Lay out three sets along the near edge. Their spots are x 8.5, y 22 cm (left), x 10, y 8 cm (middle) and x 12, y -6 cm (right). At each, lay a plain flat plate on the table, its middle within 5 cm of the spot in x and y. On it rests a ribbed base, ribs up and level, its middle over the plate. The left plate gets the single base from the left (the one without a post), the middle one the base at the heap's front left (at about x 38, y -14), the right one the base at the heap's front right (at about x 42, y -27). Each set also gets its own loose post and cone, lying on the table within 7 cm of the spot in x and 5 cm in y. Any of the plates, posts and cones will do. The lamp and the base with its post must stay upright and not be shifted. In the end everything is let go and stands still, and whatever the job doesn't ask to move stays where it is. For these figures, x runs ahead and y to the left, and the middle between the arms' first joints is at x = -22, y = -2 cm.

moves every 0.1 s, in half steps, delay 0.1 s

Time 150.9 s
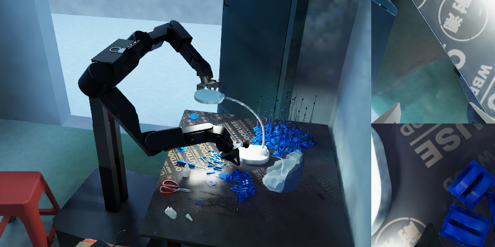C534 R563794592552584486473501404000e466747576 L534785728519596481428501430059e485701793

R517466428496488494500
R518478440499484497500
R517478428497488496500
R511482441
R508494453496500498500
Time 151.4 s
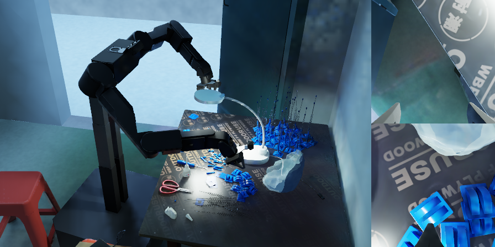C534 R566788579557582492486501401000e464741567 L534785728519596481428501430059e485701793

R513502469498494499500
R512500461498496499500
R510496456498498499500
R508496461498498499500
R508496466
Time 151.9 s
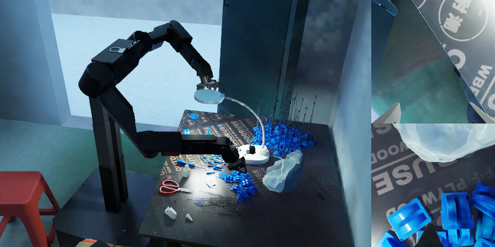C534 R568790574558581497493501400000e463738565 L534785728519596481428501430059e485701793

R507494472498498499500
R508494475
R506494474
R503498479
R504502488
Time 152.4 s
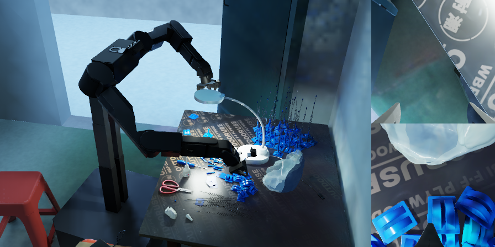C534 R568791571559581498495501400000e464737565 L534785728519596481428501430059e485701793

R503500490
R504500493
R504498493
R503498495
R504496495
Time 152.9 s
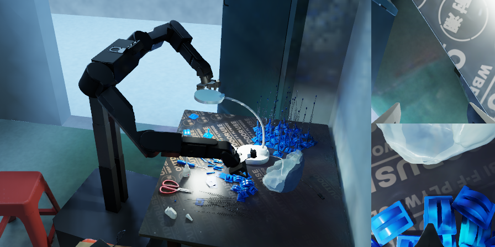C534 R568791570559581497494501400000e464737565 L534785728519596481428501430059e485701793

R504496497
R504494497
R504494500
R504496500
hold
